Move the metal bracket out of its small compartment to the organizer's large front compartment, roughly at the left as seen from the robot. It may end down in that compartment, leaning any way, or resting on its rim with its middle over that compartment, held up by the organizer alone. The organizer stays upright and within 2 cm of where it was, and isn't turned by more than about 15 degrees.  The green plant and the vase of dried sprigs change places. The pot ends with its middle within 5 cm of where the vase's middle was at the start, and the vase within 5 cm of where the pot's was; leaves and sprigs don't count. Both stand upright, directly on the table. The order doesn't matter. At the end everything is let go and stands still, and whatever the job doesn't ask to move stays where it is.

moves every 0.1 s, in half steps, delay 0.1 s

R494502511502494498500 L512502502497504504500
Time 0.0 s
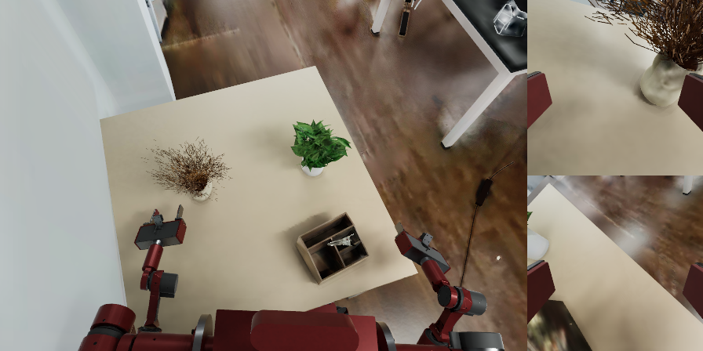C563 R621798346501562579585541467092e613808233 L411813370503538592596473508091e414806226

R486506524503488496500 L520504503495506507500
R472512548505478493500 L543508509489514518500
R460516570508468489500 L565512513484520526500
R447520586511460486500 L573510514481522527500
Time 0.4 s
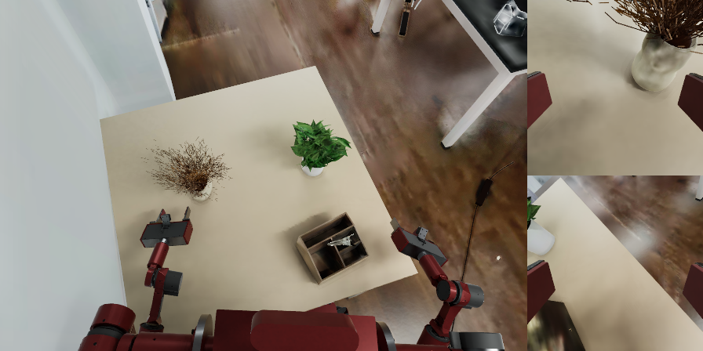C563 R617800354494559581590539479092e617808235 L419816370507546589599483501091e413807230

R437524597511454484500 L573510514481524527500
R435528597511454486500 L549506510487516518500
R432528594512454486500 L529502509494508511500
R428530591512456486500 L513498506497504506500
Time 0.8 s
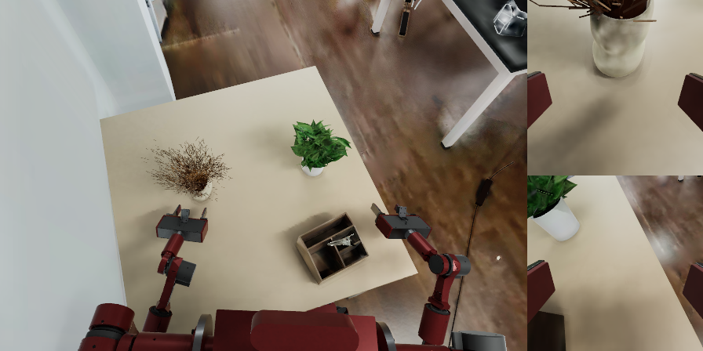C563 R603805374472553580595529514092e626807248 L432818372511557581599499487091e412810242

R424530589512456486500 L502496502
R419532584511456486500
R419532582511458486500
R414536579511458486500
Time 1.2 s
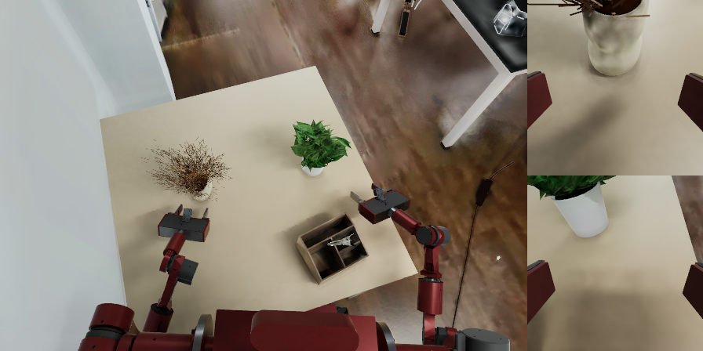C563 R587812392452550572587516547092e630805267 L433818373511559580599500486091e412810243

R411536574512458488500
R420532566510464489500
R428530553506470491500
R449518536505478493500
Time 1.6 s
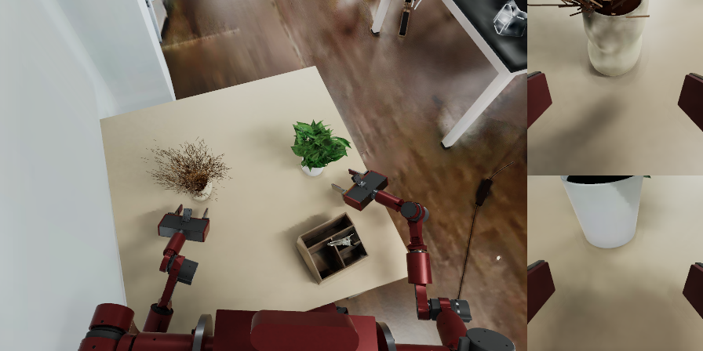C563 R571820407437549561571504570092e627799285 L433818373511558580599501486091e412810243

R468510523503488494500
R484504510503494496500
R496502501
hold
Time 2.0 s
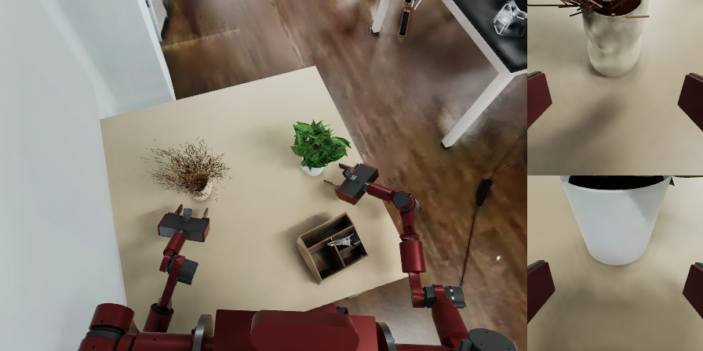C563 R565821412434549557565500576092e623796293 L433818373511558580599501486091e412810244

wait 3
R487508508 L502504512
R477514516 L502508523
R461520530 L505512541
R447528540 L509516558
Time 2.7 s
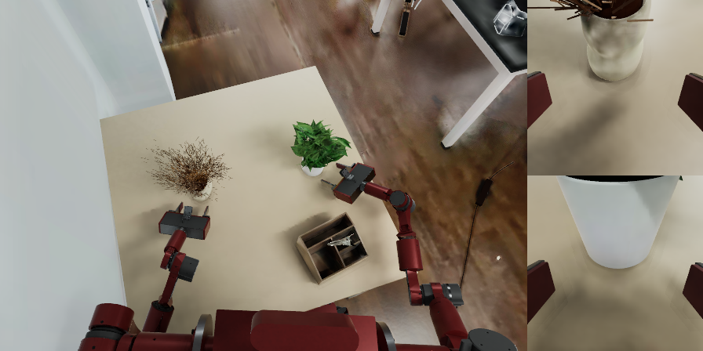C563 R561824414434549556565501576092e621795295 L433819376511559580599501486091e412810247

R449520538 L510514564
R456512533 L509514566
R467506525 L507510556
R477502516 L505506543
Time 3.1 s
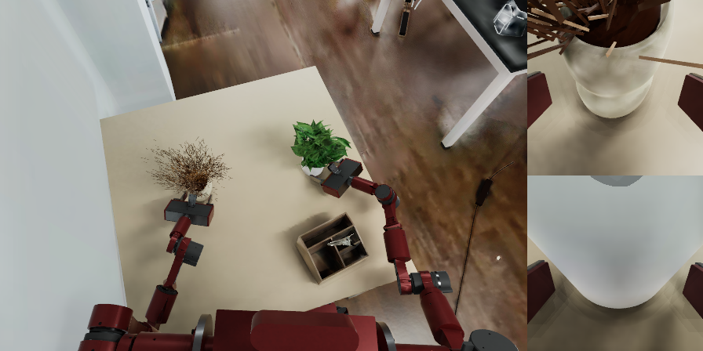C563 R552829422434550556565500576092e613791302 L435823389511559580599501486091e413810258

R488500508 L505502531
R496498501 L504500523
R500500500500500500460 L502500512500500498460
R500500500500500500460 L500500502500500498460
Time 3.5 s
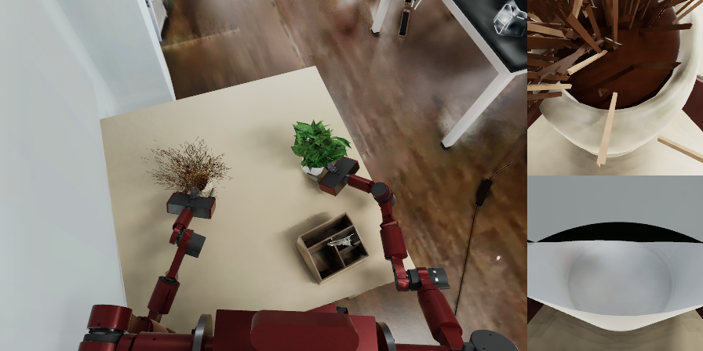C563 R550829423434550556565500576090e611790304 L436824395511558580599501486083e413809264

R500500500500498500460 L500500500500500500460
R500500500500498500460 L500500500500500500460
R500500500500500498460 L500500500500500500460
hold
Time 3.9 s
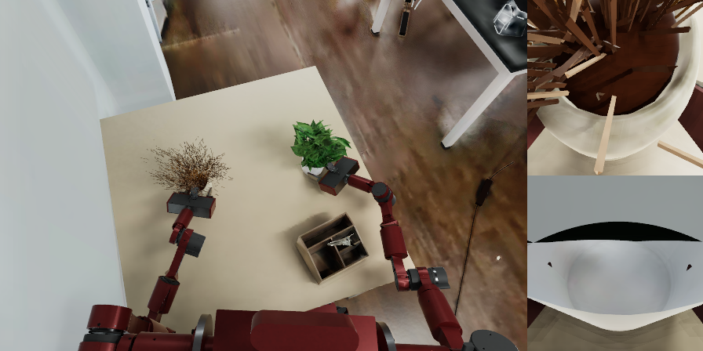C563 R550829424434550556565500576088e611790304 L436824396511558581599501486074e413809264

hold
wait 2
R500488498 L504488501
R503476496 L510474502
R510452488 L537456510500504500490
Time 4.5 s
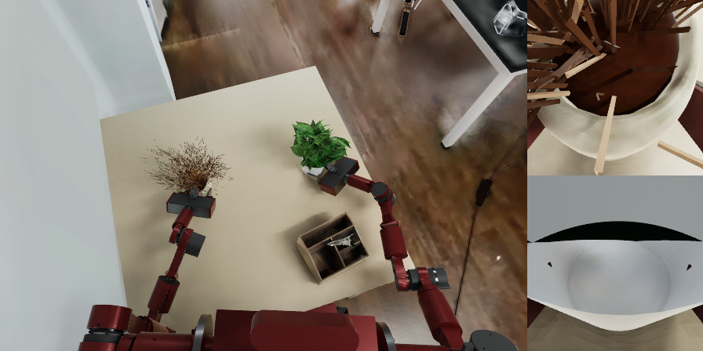C563 R549828423434551556565500576088e611790304 L436823395511559580599501486074e414809265

R513432482 L564444517502506500490
R523430471 L595462526502512500490
R527430460500502500490 L616486532500516500490
R531438448 L624494533500518500490
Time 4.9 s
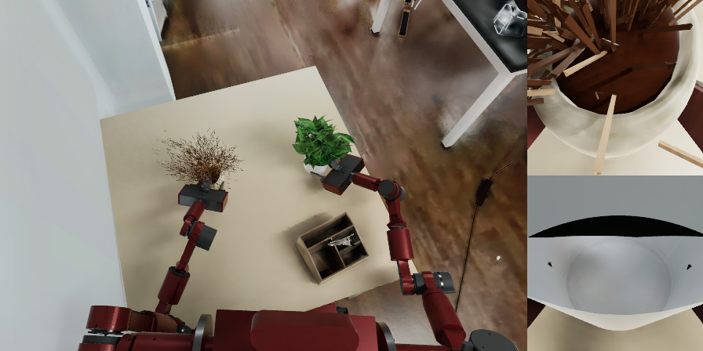C563 R552814417434551555564501577088e616792301 L452815400516559579598500480074e422807273

R534446441500502500490 L624494533502518500490
R537460435 L623496531502518500490
R538468431500504498490 L623496531500518500490
R538478427 L623496531500516500490
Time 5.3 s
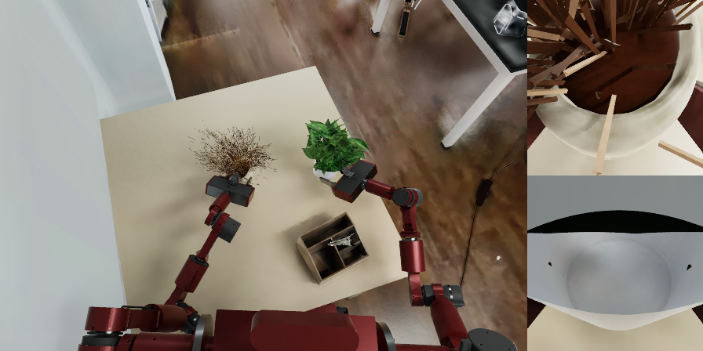C563 R559803404435551556566501575088e623796292 L478816406526559576594500467074e432803283

R539482425500504500490 L623496531502516500490
R539482425 L622496533502518500490
R537484423500504500490 L620496532500518500490
R541484426 L623496531500518500490
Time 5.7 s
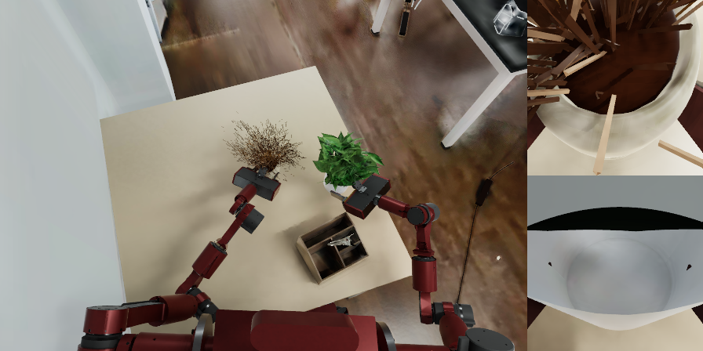C563 R567798388436551558568501573088e631801280 L504816413536559573589501455074e442796293

R539482425500504498490 L623494531500516500490
R538482427 L623498531500516500490
R536484429500502500490 L623498531502518498490
R526490452 L595518524502514500490
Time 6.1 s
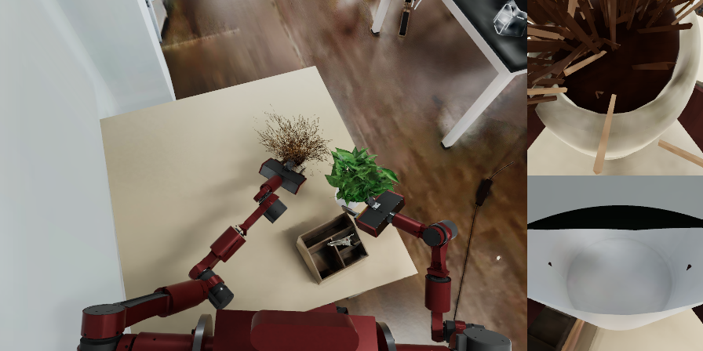C563 R575794372438551560570500572088e638803268 L531817419545559567583501444074e453785305

R515496470 L572536520500508500490
R506496487 L538530512
R503500496 L513522504
L504520501
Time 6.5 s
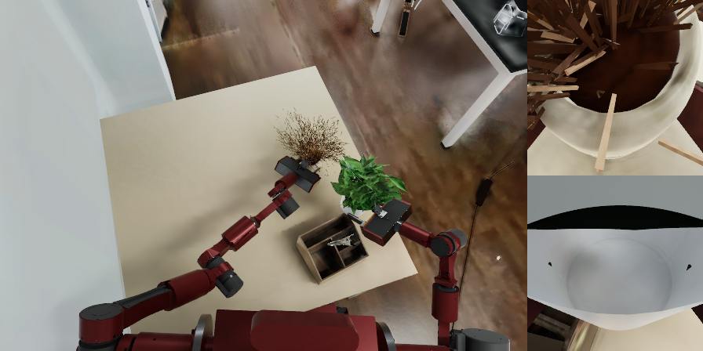C563 R578792367438551560570501572088e641803263 L544823423549559565580500440074e460775312

L502514500
L500506500
hold
hold
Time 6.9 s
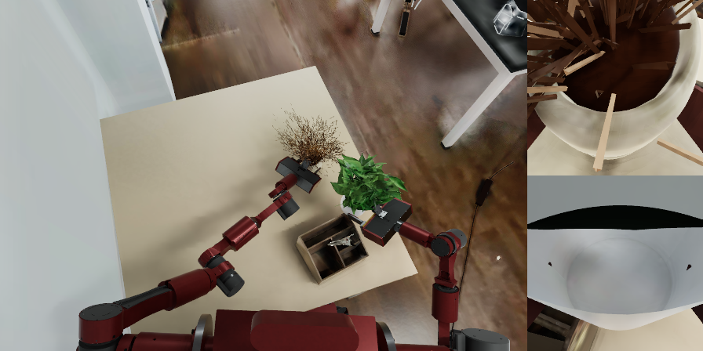C563 R578792367438551560570501571088e641803262 L544824423549558565580501440074e461774312

hold
hold
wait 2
L500500500500500500518
L500500502500500500518
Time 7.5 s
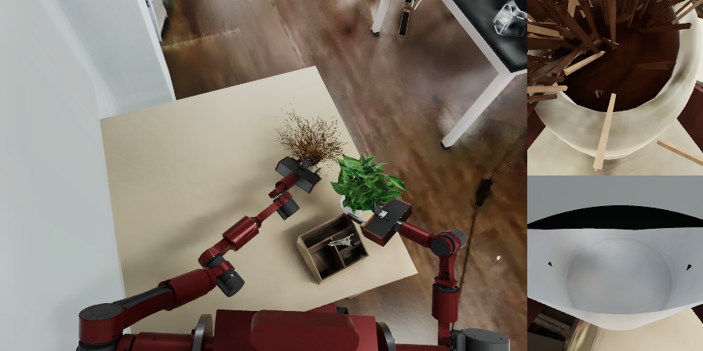C563 R578792367438551560570501571088e641803262 L544824423549558565580501440078e461774312

L500500500500500500510
hold
hold
hold
L493494491
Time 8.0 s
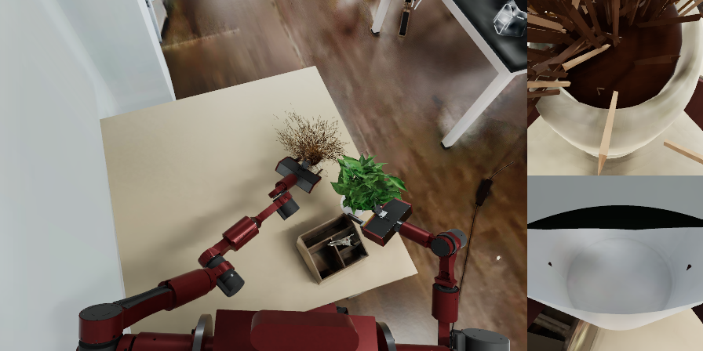C563 R578792367438551560570501571088e641803262 L544824423549558565580500440092e460775311

L485488481
L467474456
L450464437500498500500
R486500502 L429462429498488500500
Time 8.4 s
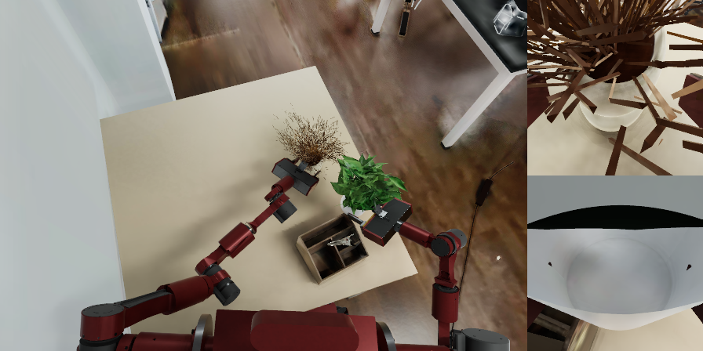C563 R578792367438551560570501571088e641803263 L540818417549557566580500440092e457782305

R473500502 L411460428498482502500
R442498505 L402466431498478502500
R414498506500502500490 L395474434498474500500
R393500507 L393484438496470499500
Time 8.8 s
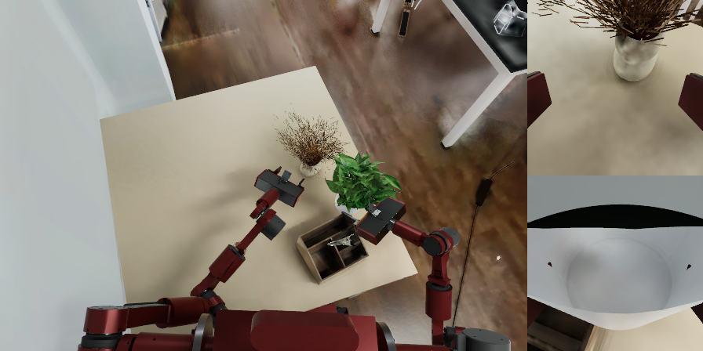C563 R571792368440551561571500570088e635804265 L520808403539558572588500452092e453795288

R379498510 L389492437496470501500
R377498510 L389500439498470502500
R377496510 L386504441498470500500
R377500508 L388506441498472500500
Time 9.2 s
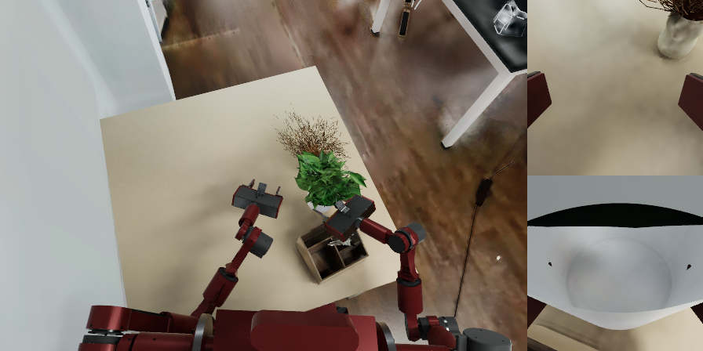C563 R546793370440551561572500570088e617806271 L496806390522559578596500473092e452801270

R373500509 L388508441498472502500
R376506514 L389508439496474501500
R376508514 L387506437496476499500
R378514516 L387508437498478500500
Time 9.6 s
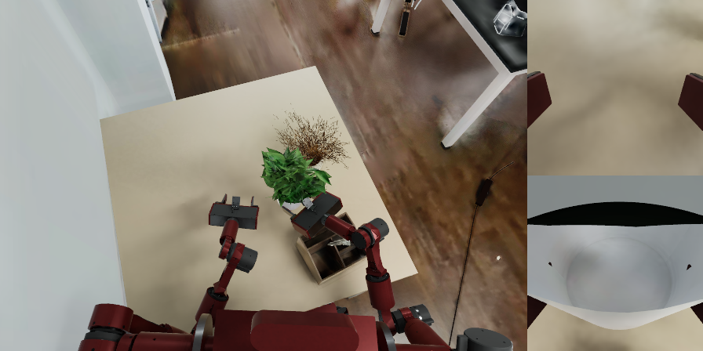C563 R520794373440551561571500570088e598804275 L472807377506560580600500493092e450804255

R379518518 L391508437498480502500
R381524523 L391506435498480502500
R380528525 L391506433498482500500
R386534526 L393508434498486500500
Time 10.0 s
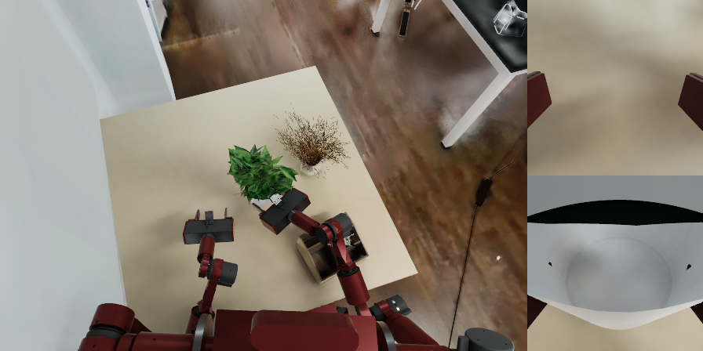C563 R494799378440551561571500570088e581799278 L449807364494561579600499509092e444805241

R388538526 L391506435500486502500
R388538528 L405506440500488502500
R390542530 L416506445498490500500
R389544532 L439504462498494500500
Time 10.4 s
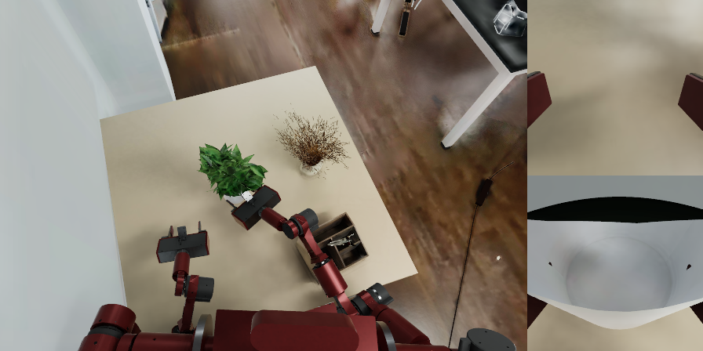C563 R470808384440551561571500570088e567790283 L427808351485561578598500519092e436805228

R393548531 L465502476
R409560523 L484502489
R430566519 L496502497
R460554512
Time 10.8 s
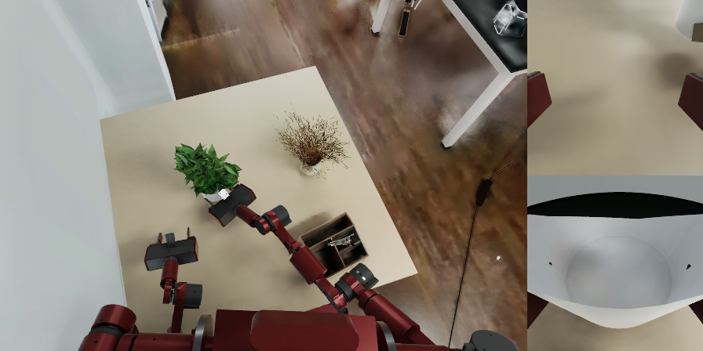C563 R449820390439551561571501570088e554776293 L420809346484562577598500521092e432805223

R489546502
R495526503
R500518502
R500510500
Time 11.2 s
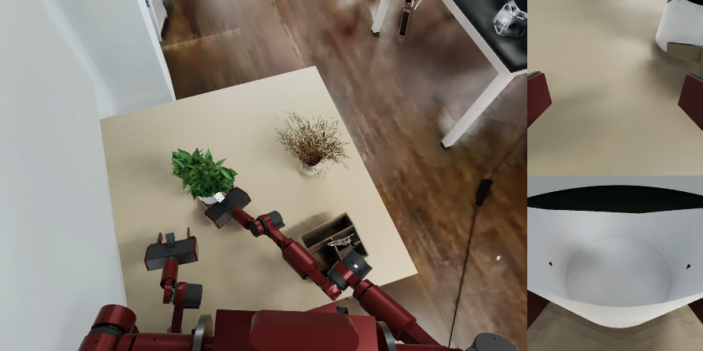C563 R446829391439551561571501570088e549767297 L420809346484562577598500521092e432805223

R500510500 Le488504502
R498504500 Le488504502
hold
hold
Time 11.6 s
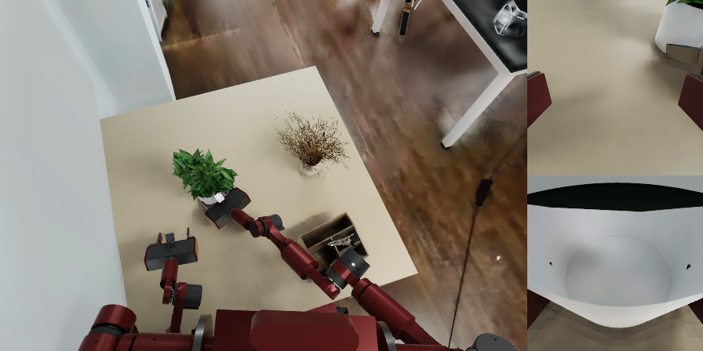C563 R446830391439551561571500570088e547765298 L419809346484562577598500520092e430805223

hold
hold
R500500500500502500514
R500500500500502500505
hold
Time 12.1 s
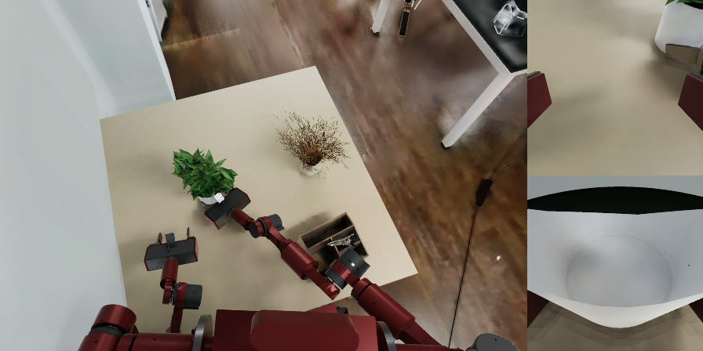C563 R446830391440551562572500570092e547765298 L419809346484562577598500520092e430805223

hold
hold
hold
hold
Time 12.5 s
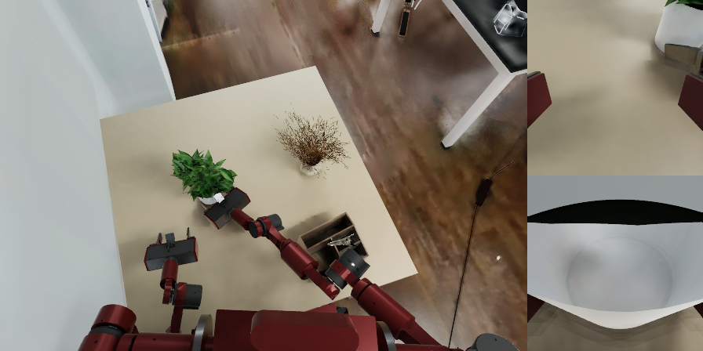C563 R445830391440551562572500570093e547766297 L419809346484562577598500520092e430805223

R507500493
R512498486
R528498480
R533494473
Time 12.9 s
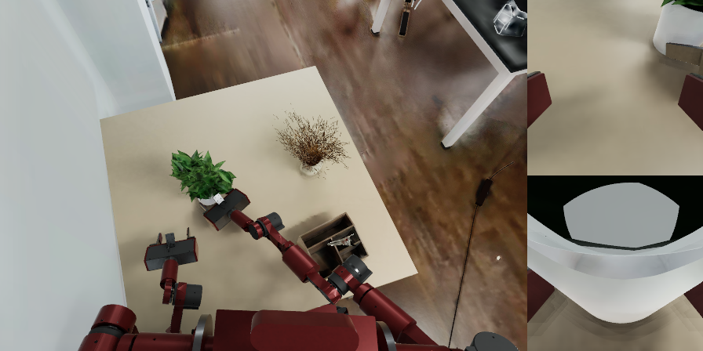C563 R446827388439550562571500570093e550772293 L419809346484562577598500520092e430805223

R548474457500498498500
R558454443501494496500
R551420450501488492491
R543402461502484488491
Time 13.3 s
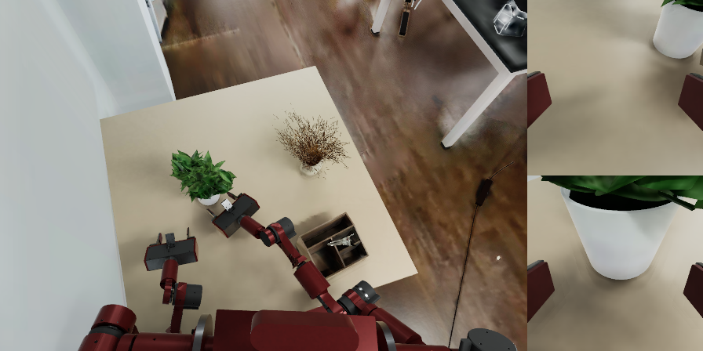C563 R456819379438551559568499573090e558786281 L419809346484562577598500520092e430805223

R542396464504482487491
R544398465504480487493
R560402465504478487492
R575416462505478485493
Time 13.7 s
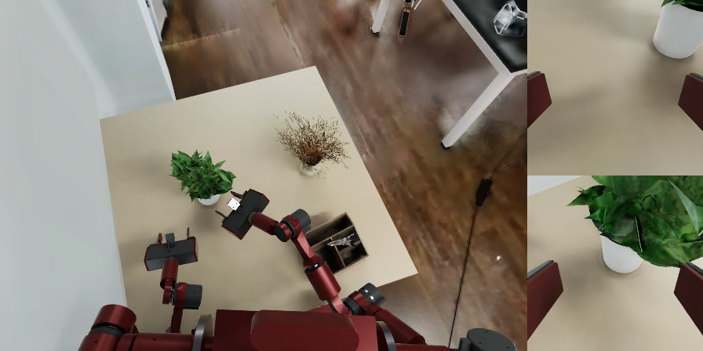C563 R465796370435556551556490582078e563789282 L419809346484562577598500520092e430805223

R591436463505478485493
R606456461505478485494
R613476464504480487495
R619492465504482487500
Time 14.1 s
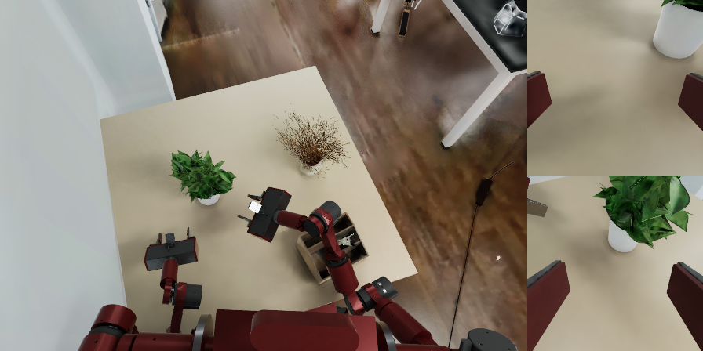C563 R485784361433562541538481590069e574792288 L419809346484562577598500520092e430805223

R621500469504484487500
R621502467502484488500
R623502468502482488494
R621504467504482487494
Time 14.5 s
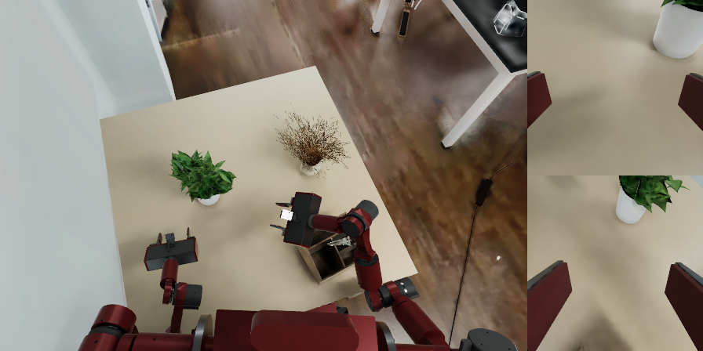C563 R510783353434567533523476594065e591795292 L419809346484562577598500520092e430805223

R621504467504484487495
R621502467502484486500
R623502468502482486500
R621502467504482487500
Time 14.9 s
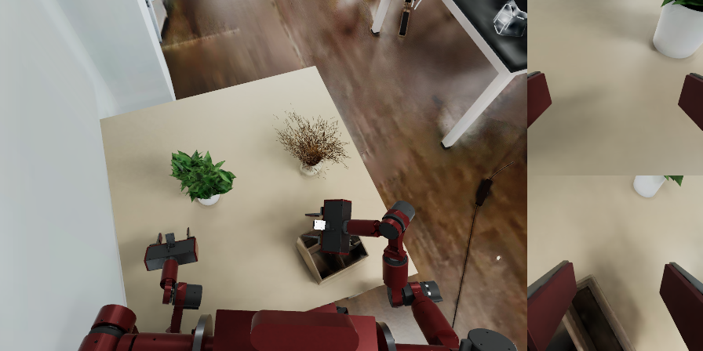C563 R536784345436573526507472596059e608796294 L419809346484562577598500520092e430805223

R621502467504484488494
R621502465504484488494
R608500469502484488500
R598500474502486488500
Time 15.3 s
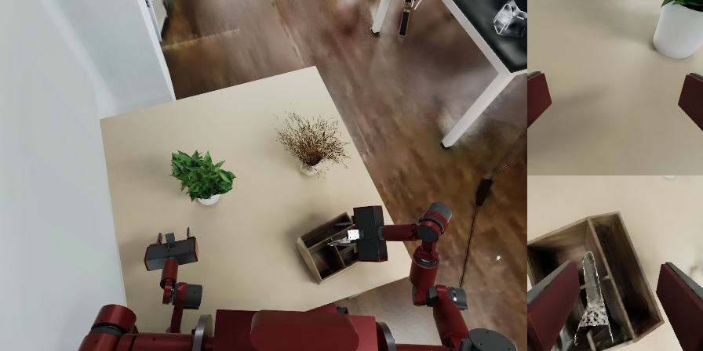C563 R561784338440577519491469595055e626795294 L419809346484562577598500520092e430805223

R568500483501492492500
R542500491501496496500
R519500497
hold
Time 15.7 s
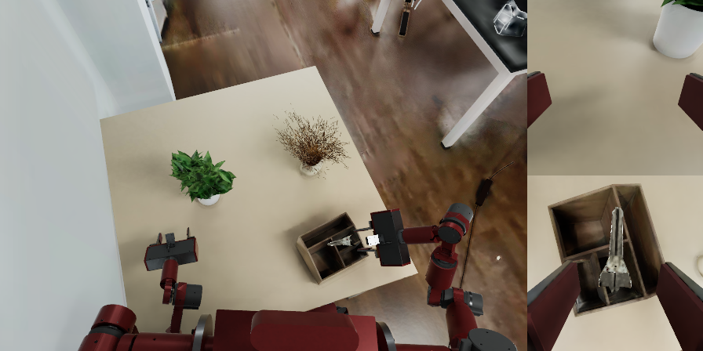C563 R573783334442580516483469593054e636793293 L419809346484562577598500520092e430805223

hold
hold
R495510503
R487520504
R475536506
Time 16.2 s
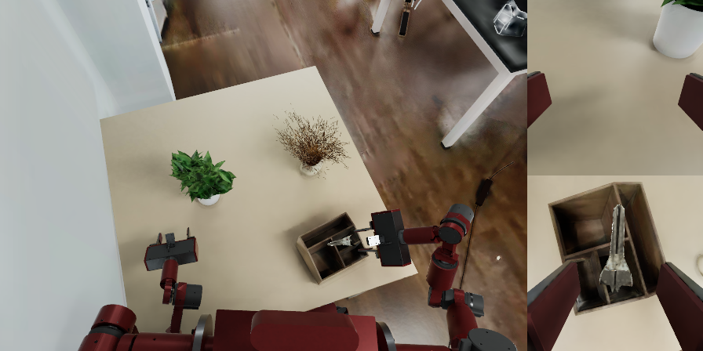C563 R573784334442580516483468593054e636794291 L419809346484562577598500520092e430805223

R466550509
R462554508
R462554508
R468544507
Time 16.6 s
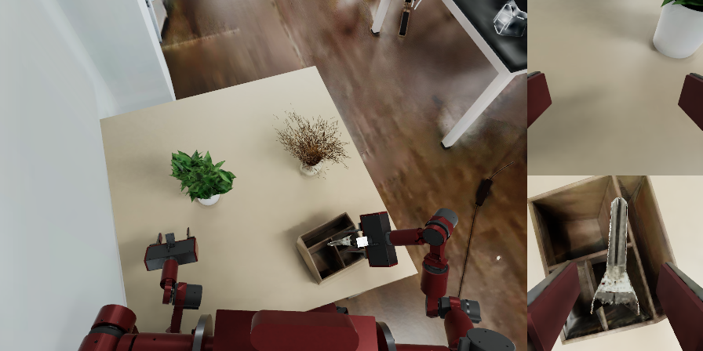C563 R566795336443580517483468593054e634798285 L419809346484562577598500520092e430805223

R477534506
R481526507
R485520504
R494510501500500500460
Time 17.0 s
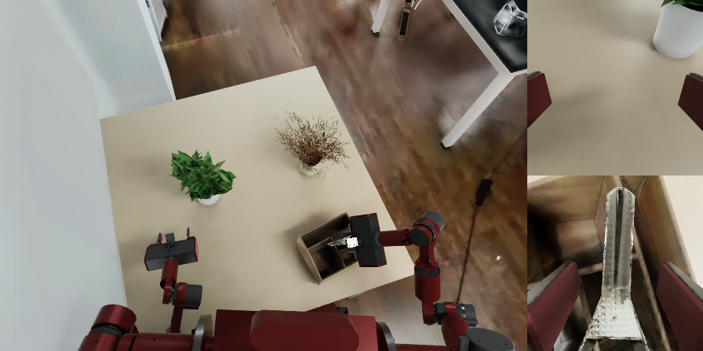C563 R561802337443580517483468593054e632800281 L419809346484562577598500520092e430805223

R500502502500500500460
R500500502500500500471
R500500500500500500480
R502500500500500500480
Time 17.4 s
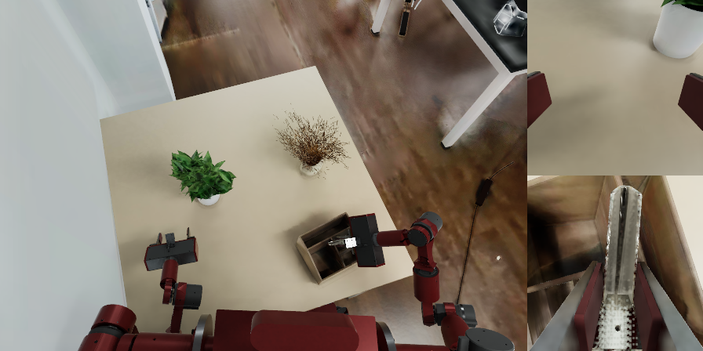C563 R561802337442580517483468593021e631800281 L419809346484562577598500520092e430805223

R500500500500500500480
R500500500
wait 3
R496488499
R492474497
R487442494
R481418491498500500490
